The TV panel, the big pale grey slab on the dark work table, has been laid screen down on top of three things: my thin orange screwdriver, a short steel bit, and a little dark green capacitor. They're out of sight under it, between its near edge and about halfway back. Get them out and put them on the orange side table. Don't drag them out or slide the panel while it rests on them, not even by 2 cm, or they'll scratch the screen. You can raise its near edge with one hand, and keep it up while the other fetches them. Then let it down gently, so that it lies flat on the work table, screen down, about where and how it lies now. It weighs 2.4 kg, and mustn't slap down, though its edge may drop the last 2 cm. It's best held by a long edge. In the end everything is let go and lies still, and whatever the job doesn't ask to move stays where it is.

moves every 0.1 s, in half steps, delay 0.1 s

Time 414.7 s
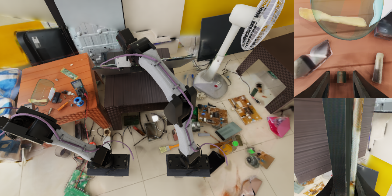C558 R484647393495582556488443582018 L340705351484562577598499521031

R492496507
R492494507
R496506494508500503490 L502484498
R497516482512500503490 L502466498
R499538458522500504490 L502430498
R500556440529500506490 L504394498
R503580428537500507490 L506358479504500504500
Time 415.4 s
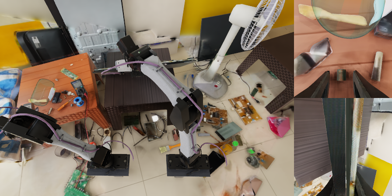C558 R484651389494578563489437577018 L340704350485565575597496522031

R504596423539500507490 L509336461507502508500
R503612428539502507490 L514348449507502508500
R499622434538502505490 L522372446506502504500
R498634444536502505490 L529408464506506500500
R496644450536500505490 L533428480508508497500
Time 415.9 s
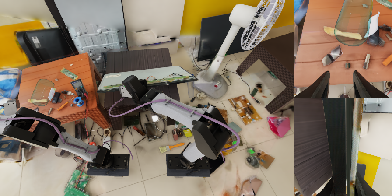C558 R487665374491557582492418557018 L338683342481565574597500525031

R497646460532500504490 L526444496508508499500
R493646466528498502490 L520450504510508503500
R492640479524498502490 L515452507511506507500
R497636482520496501490 L511450509511506509500
R501622484514492499490 L509450509511504509500
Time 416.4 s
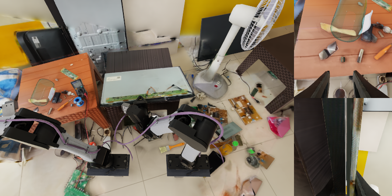C558 R486685366492530595496405530018 L341681339485567573597496524031

R503610484508490497490 L509450509511504509500
R503594486502490498490 L507454508511504509500
R503582484498490496490 L504472506506504506500
R503570484494488496490 L500492502
R503562484490488495490 L498504500
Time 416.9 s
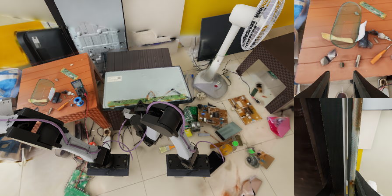C558 R486697366493516599498401516019 L342674340483562576598499522031

R505556484488488495490 L496506498
R505556484488488495490 L496506498
R503556484488488495490 L498508498
R505556484488488495490 L498508498
R503554484488488495490 L498510500
